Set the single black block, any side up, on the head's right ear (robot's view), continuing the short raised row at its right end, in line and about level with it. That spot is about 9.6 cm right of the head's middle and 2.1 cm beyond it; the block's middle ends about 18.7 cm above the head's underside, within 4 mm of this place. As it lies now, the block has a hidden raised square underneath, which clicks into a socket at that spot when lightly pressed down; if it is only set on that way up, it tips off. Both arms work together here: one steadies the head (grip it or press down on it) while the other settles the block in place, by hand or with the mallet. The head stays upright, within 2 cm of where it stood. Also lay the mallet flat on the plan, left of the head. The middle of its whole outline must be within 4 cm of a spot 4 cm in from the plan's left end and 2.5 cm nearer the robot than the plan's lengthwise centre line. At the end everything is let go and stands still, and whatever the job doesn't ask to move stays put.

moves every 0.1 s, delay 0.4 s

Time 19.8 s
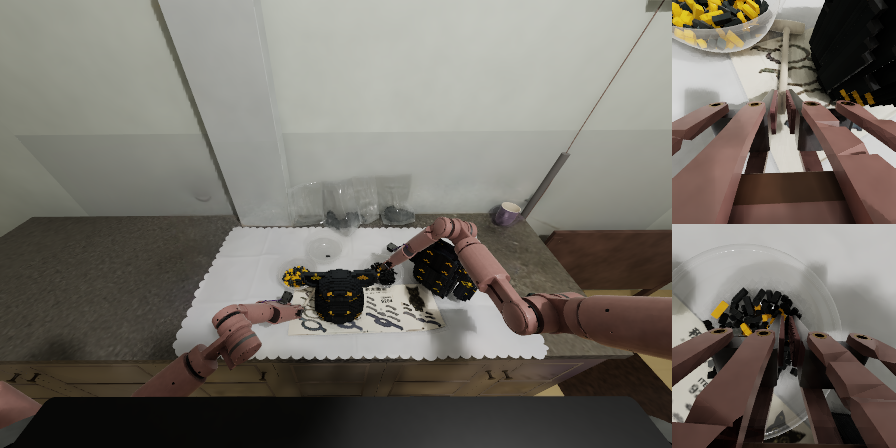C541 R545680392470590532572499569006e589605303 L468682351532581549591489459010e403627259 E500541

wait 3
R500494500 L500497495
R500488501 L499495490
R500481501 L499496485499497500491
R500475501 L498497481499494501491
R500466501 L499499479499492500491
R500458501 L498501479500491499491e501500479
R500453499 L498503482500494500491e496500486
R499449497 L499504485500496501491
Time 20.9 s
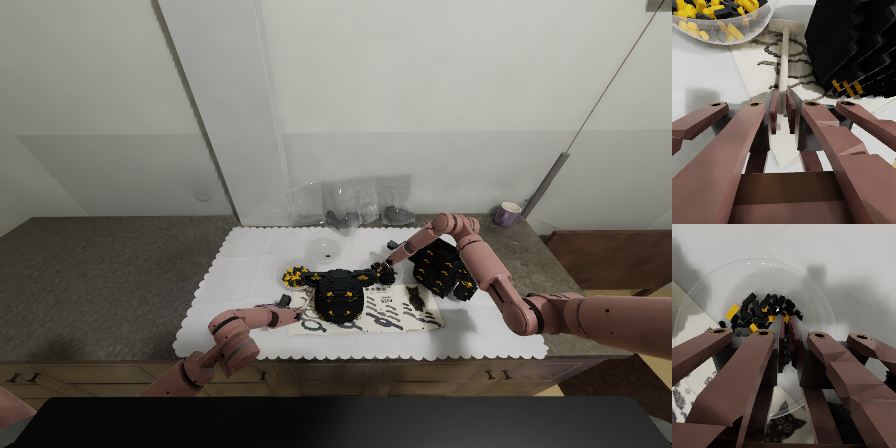C541 R545674391470590531572500569006e589604303 L467681346530582549592489462010e403627255 E500541

R497449492 L499505491
R495450486 L500507494e491502501
R494456482 L499504498e490502506
R493460479
R492472477500488500500
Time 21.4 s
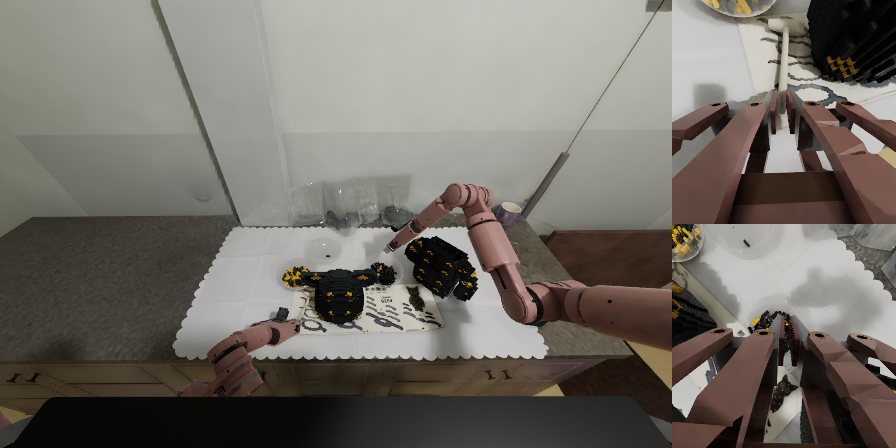C541 R545653389470590531572500569006e590601307 L466681338524581553596489473010e405626245 E500541

R492482475500475501500
R494489475500472501500
R494495474500471500500
R495497476500474500500
R495497478500476500500 Le495501505
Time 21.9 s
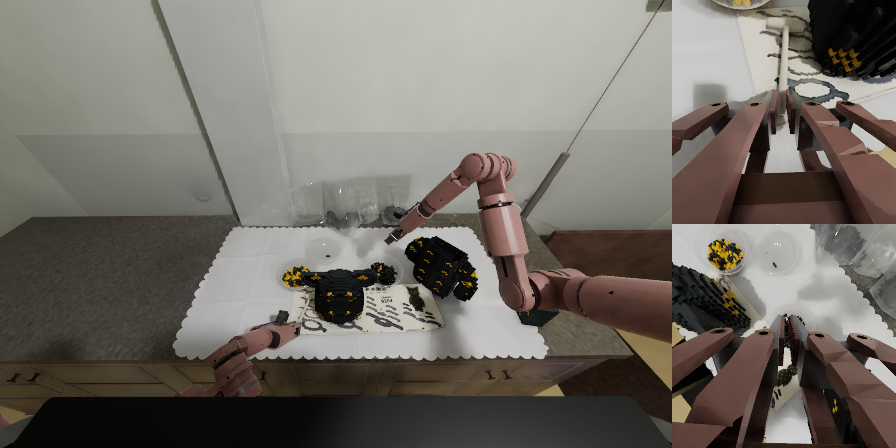C541 R541630379467590529566500575006e588596310 L466682336523581553596489474010e403627246 E500541

R496498482500481500500 Le495502505
R497498486500485500500
R498499490500489500500
R498499493500494500500
R499500496
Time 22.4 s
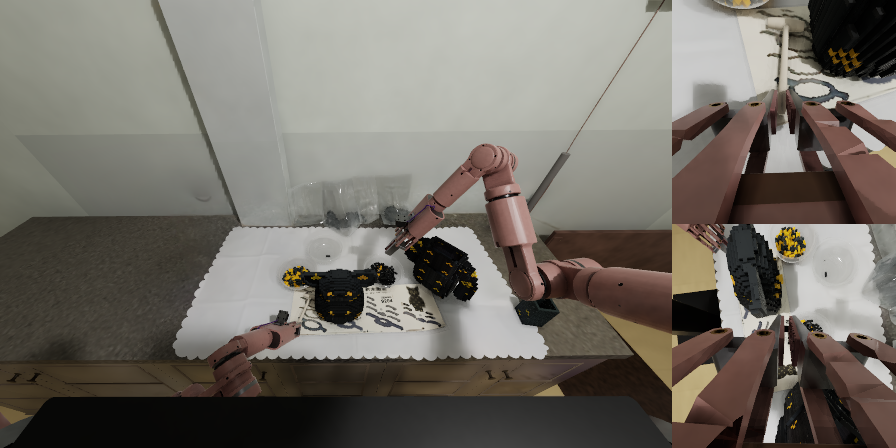C541 R537627364457590507516501599006e594593314 L466682336523581553596489474010e402627247 E500541

hold
hold
hold
L500501500500500500516
L500500500500500500516
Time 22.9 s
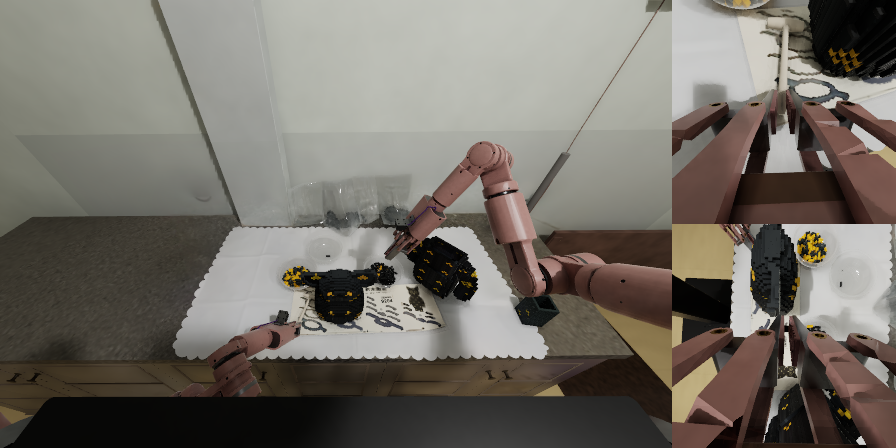C541 R536627359456590500502501600006e594591315 L466682336523581553596489474010e402627247 E500541

L500500500500500500512
hold
hold
hold
hold
hold
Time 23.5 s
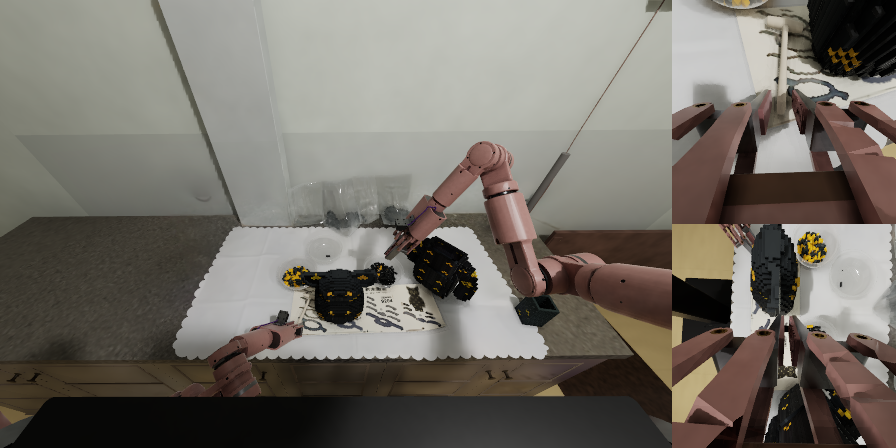C541 R536627359456590500502501600006e594591315 L466682336523581553596489474024e402627247 E500541

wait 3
R494502498 L498493500
R488502496 L496485500
R484502494500499500500 L493477502500509499500
R483503493 L490473504500517499500
R485504494500499500500 L487467508501523500508
R487505495 L486463509501528500508
R491507497 L492461511501529501509
R494509498 L498459515503529502505
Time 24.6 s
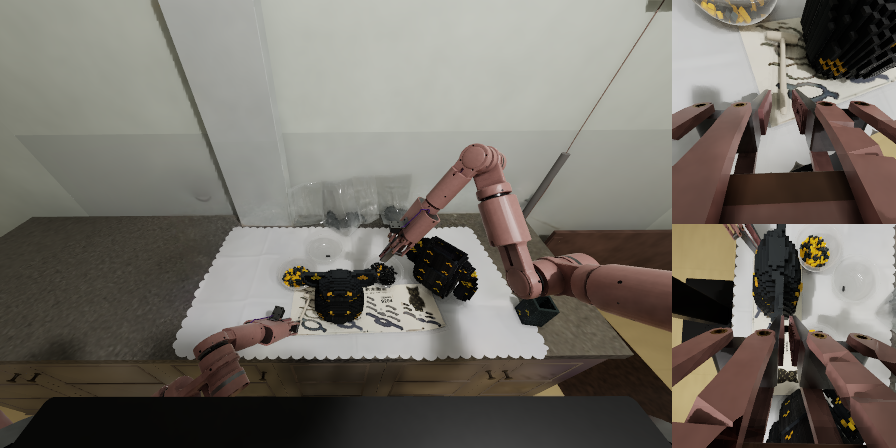C541 R532627357457590500501501600006e591592314 L464675336529582550593489465024e397627251 E500541

R496510499 L504458517503529503506
R498509499 L508456520504529503500
R499505499 L510455519504529502506
L509455520503528503500
L509460518503526503505
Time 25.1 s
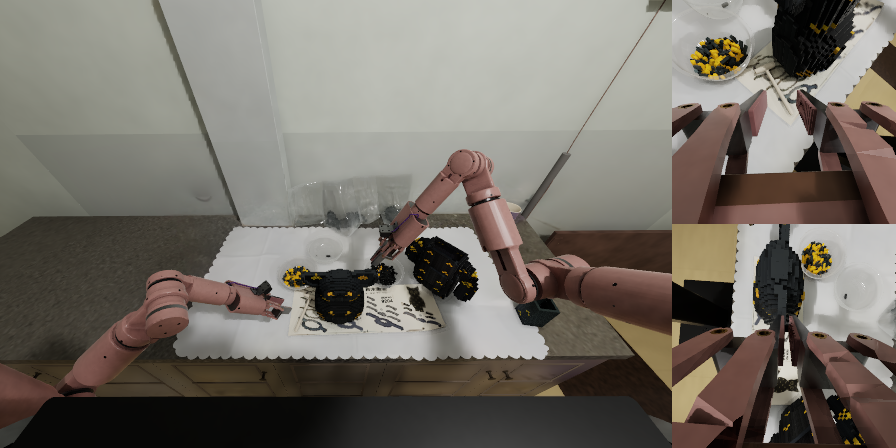C541 R526630356456590500500500600006e588593312 L461656340549582529562491422035e380621279 E500541

L508466518503523502500
L513479513501516501500
L517489514502508501500
L520503511501504500500
L522511509
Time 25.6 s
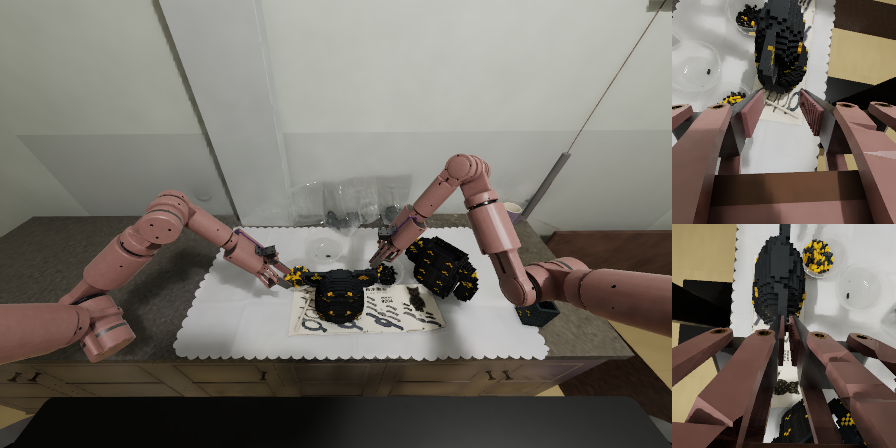C541 R525631356456590500500500600006e588594312 L465634348553585505512498401042e378600311 E500541

L519515506
L517517503
L514517501
L511516499
L508514499
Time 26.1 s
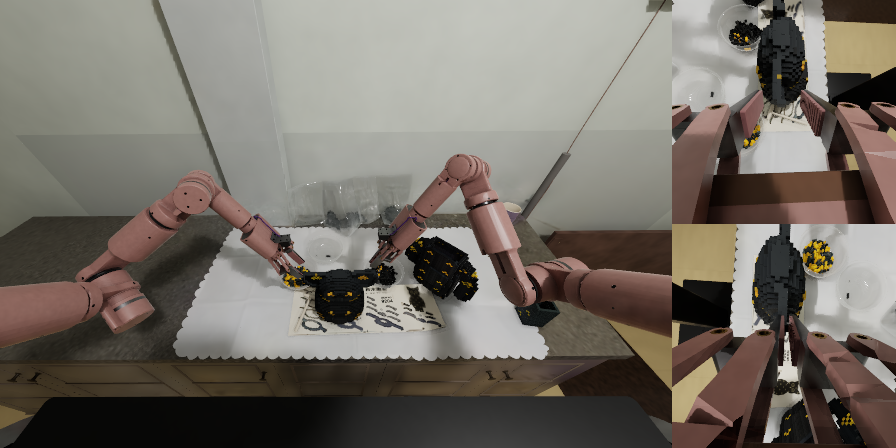C541 R525631356456590500500500600006e588594312 L474634354553585499500499400043e386592318 E500541

L507511499
L503506500
hold
hold
hold
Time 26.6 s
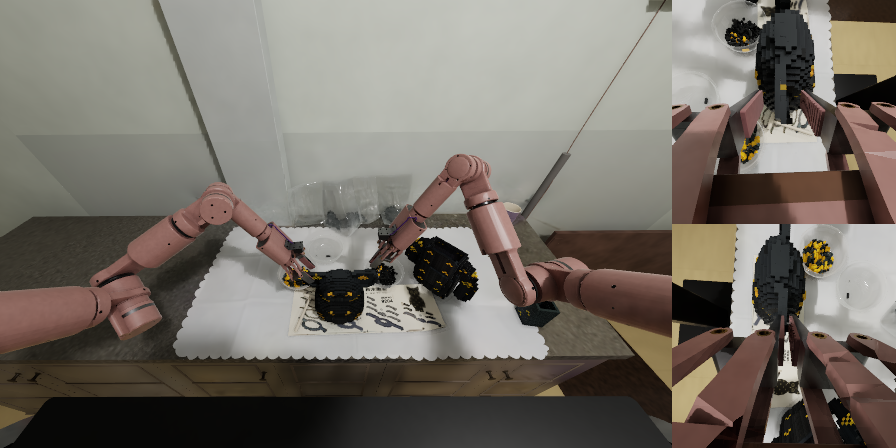C541 R525631356456590500500500600006e588594312 L481641355553585500500499400043e390595317 E500541

L501500499500500500492
L500500500500500500492
L500501500500500500483
L500501500500500500483
L500500499500500500483
L500500500500500500486
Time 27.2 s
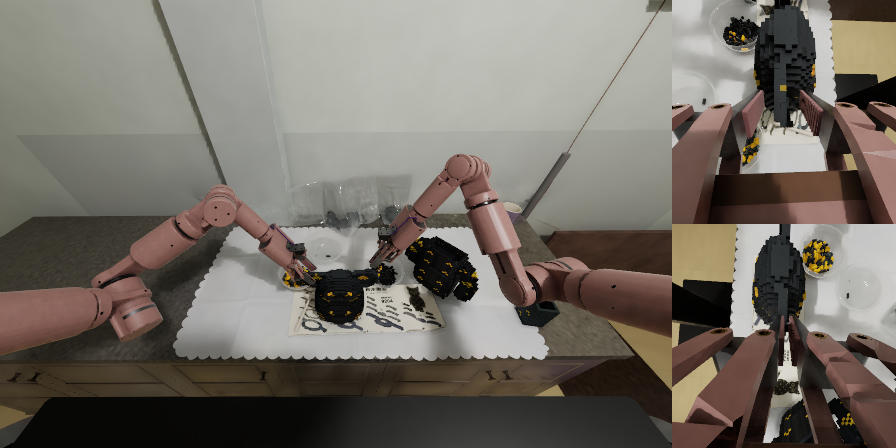C541 R525631356456590500500500600006e588594312 L481642355553585500500499400038e391595317 E500541

L500501500500500500488
L500500500500500500490
L500500500500500500495
L500500500500500500495
L500501500500500501495
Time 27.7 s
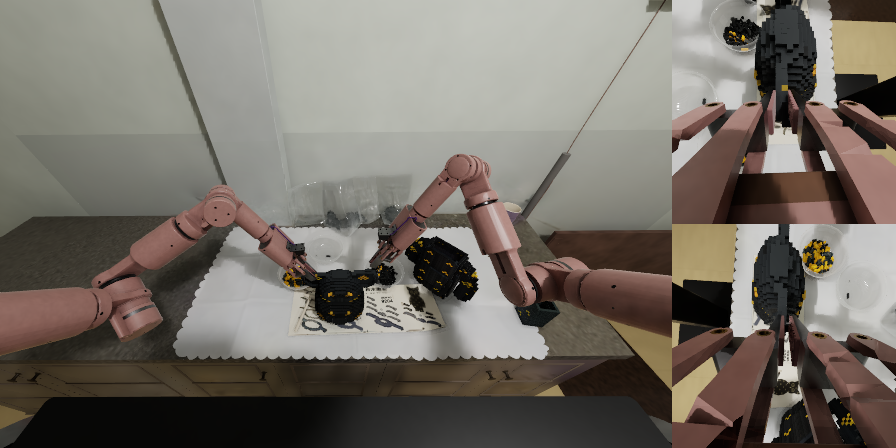C541 R525631356456590500500500600006e588594312 L481642355553585500500499400013e391595317 E500541

hold
hold
hold
hold
R501504500
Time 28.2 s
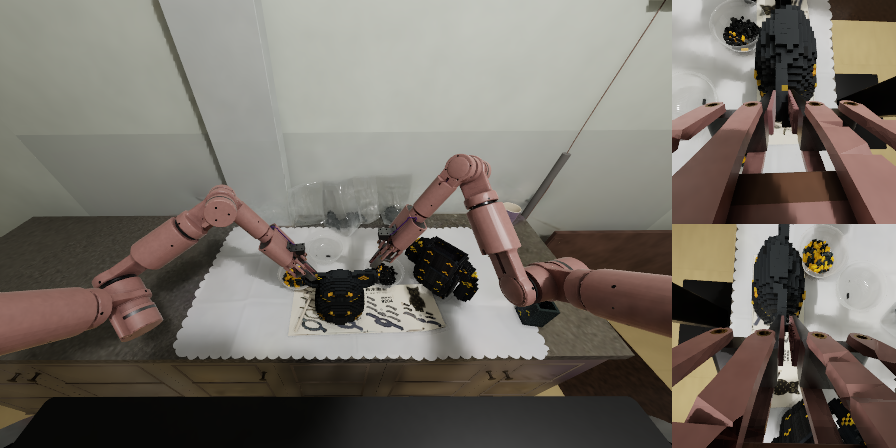C541 R525631356456590500500500600006e588594312 L481642355553585500500500400013e391595317 E500541

R501508499501499501500
R501509498
R501509498
R500507499
R500506499
R500504499
hold
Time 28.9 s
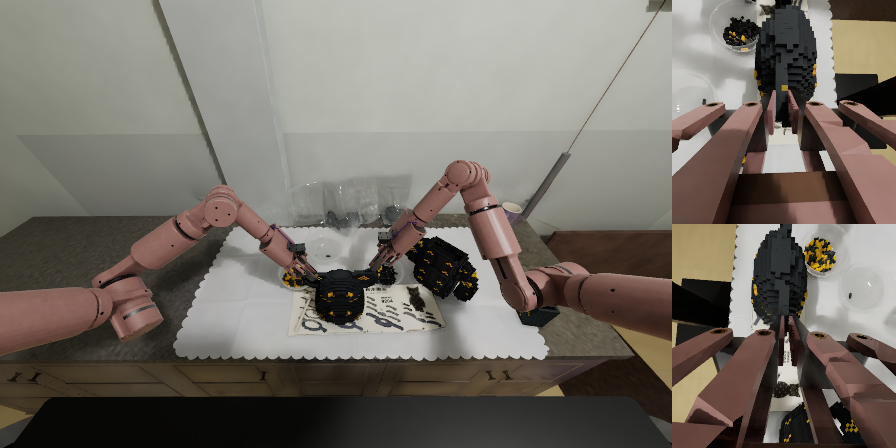C541 R525634356456590500499499600006e589596310 L482642355553585500500500400013e391595317 E500541

hold
hold
R500501500499500499500
R500502500
hold
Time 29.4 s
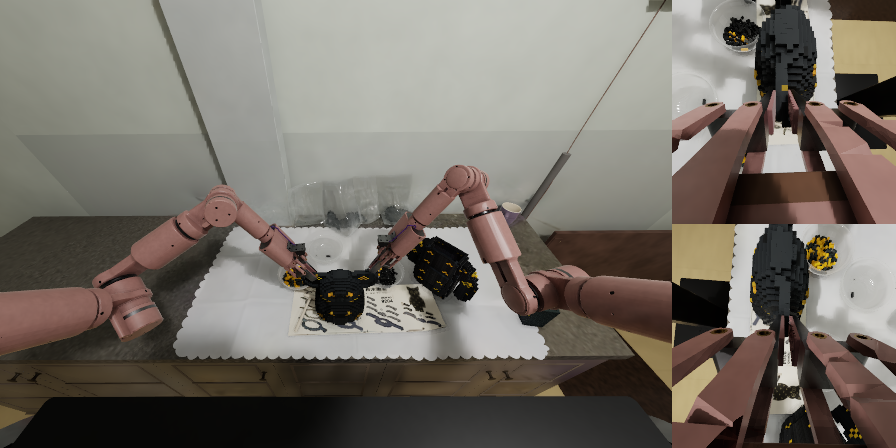C541 R525636355455589501499499600006e589597309 L482642355553585500500500400013e391595317 E500541

R500502500
R500503501
R500503500
hold
hold
hold
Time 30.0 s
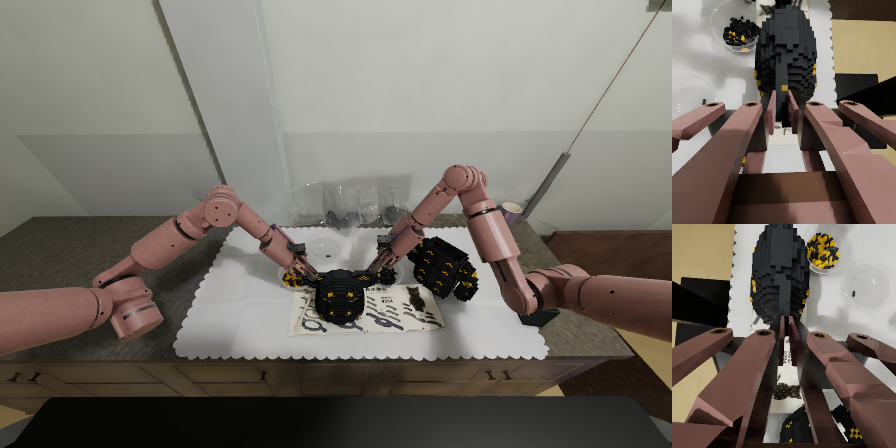C541 R525637355456590500499500600006e589597309 L482642355553585500500500400013e391595317 E500541

hold
R500501500
R499501500
hold
hold
hold
R500502500
hold
hold
hold
hold
R500500500
R500499500
R500499499
R500498500
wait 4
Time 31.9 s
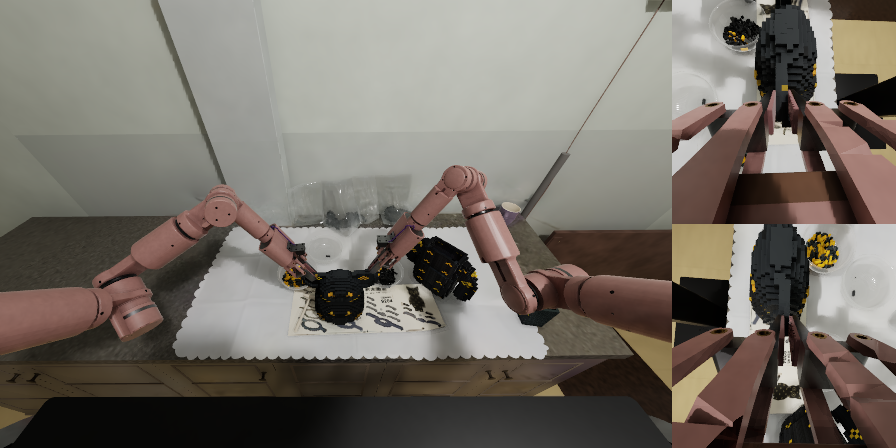C541 R525637356456590500499499600006e589597309 L481642355552585500500500400013e391595317 E500541

R500500500
R500499499
R499499500
R499498500
hold
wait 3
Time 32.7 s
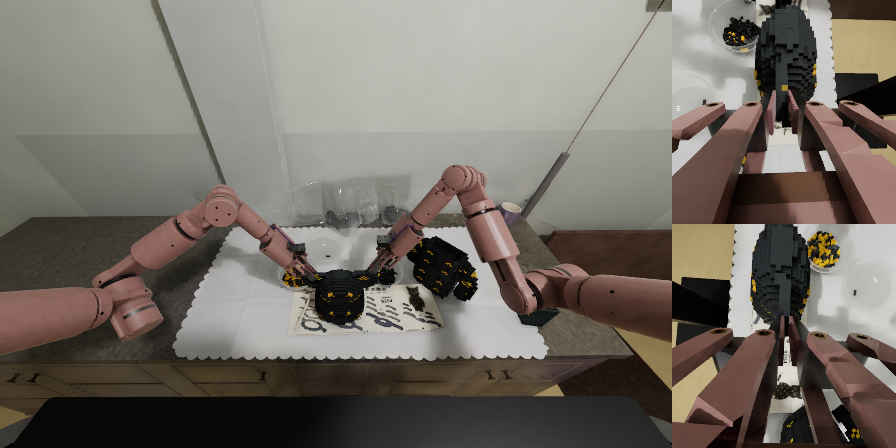C541 R525637355457590499499500600006e589597310 L482642355552585500500500400013e391595317 E500541

R500502500
R500504500
R500504500
R500504500
R500503500
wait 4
R500501500500500500511
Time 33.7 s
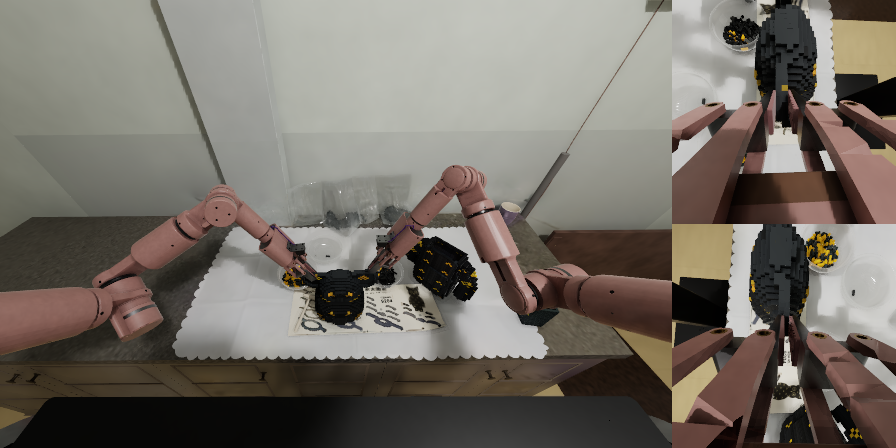C541 R525637356456590500499499600006e589597310 L481642355552585500501499400013e391595317 E500541

R500501500500500500511
R500501500500500500508
hold
hold
hold
hold
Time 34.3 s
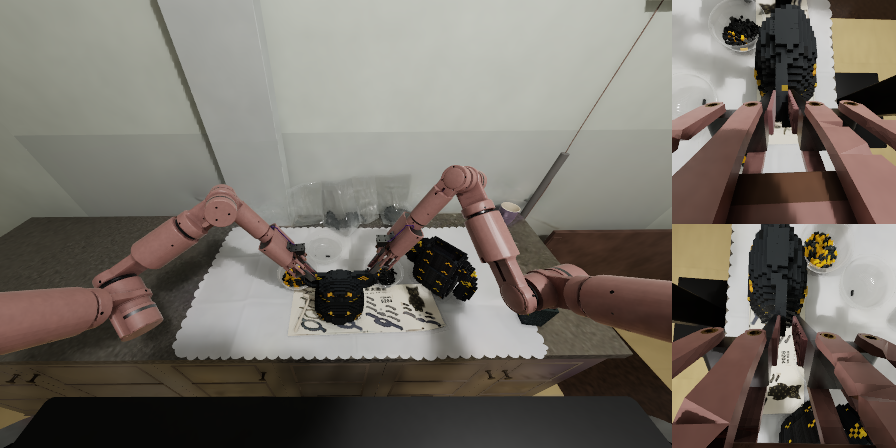C541 R525637356456590501500499600014e589597309 L481642355552585500500500400013e391595317 E500541

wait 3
R501496498 L500500500500500499528
R501493497 L500500500500500499528
R503490499 L500500500500500500520
R505487500
R507483500500500500506
R509480501500500500506
R509479502500501500507 L496493500
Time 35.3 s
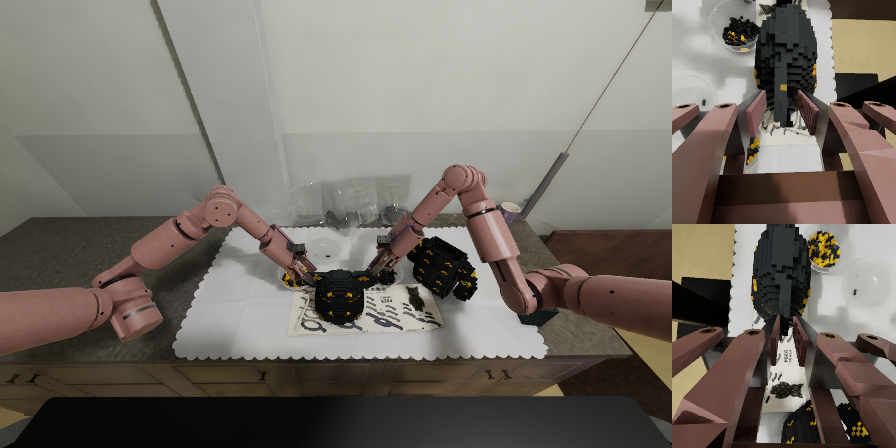C541 R525637354457590499499500600015e589596310 L481643355552585500500500400038e391595317 E500541

R508479502 L491486500
R506484502 L488481500
R505488502 L486478501
R503494501 L487479502
L489481501
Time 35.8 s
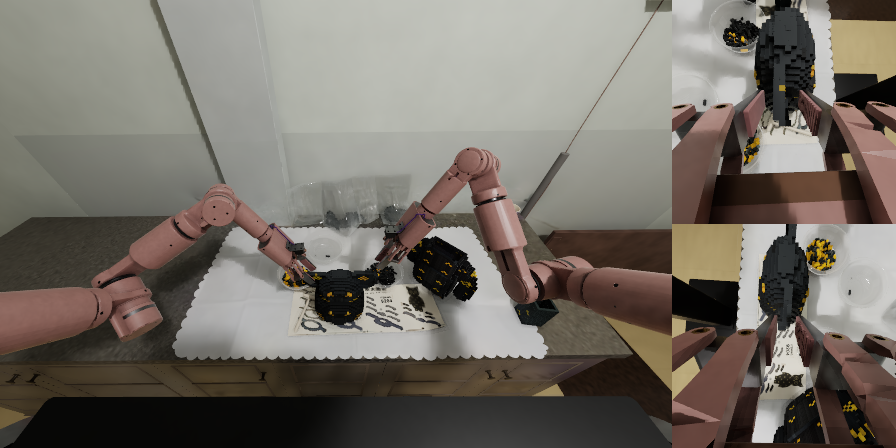C541 R529628354457590499500501600020e590593313 L481642355553585500500500400039e391595317 E500541

L491485501
L493489501
L497495500
hold
hold
